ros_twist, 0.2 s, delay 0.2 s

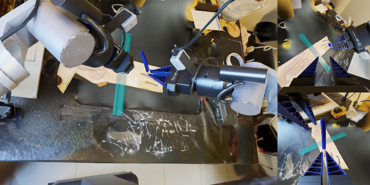R 365 -86 113, 39 61 -69, 84 -55 -1, 11. L 381 5 151, 16 -71 -68, -73 -55 41, 41. Camera 145 200 692, 24 -37 -90, -9 -93 35

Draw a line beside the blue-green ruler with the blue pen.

right_twist: {linear: {x: -0.001, y: 0.004, z: 0.003}, angular: {x: 0.00, y: 0.00, z: 0.00}}
right_gripper: {position: 0.000}
left_twist: {linear: {x: 0.003, y: -0.082, z: -0.003}, angular: {x: -0.17, y: 0.00, z: -0.24}}
left_gripper: {position: 0.040}
